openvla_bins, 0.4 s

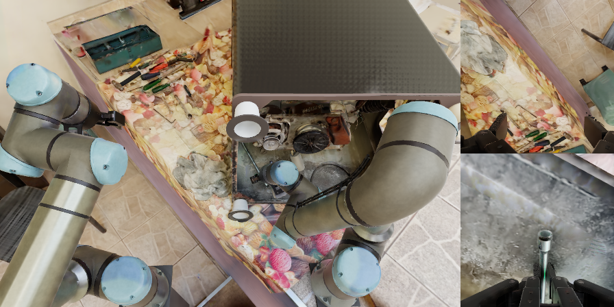R 127 86 1132, -13 9 99, -91 37 -16, 10. L -360 -79 789, -5 13 99, -100 3 -5, 88. Camera 1009, 0 -57 -82

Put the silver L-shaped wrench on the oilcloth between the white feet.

127 134 124 127 128 128 0 128 128 128 128 128 128 255
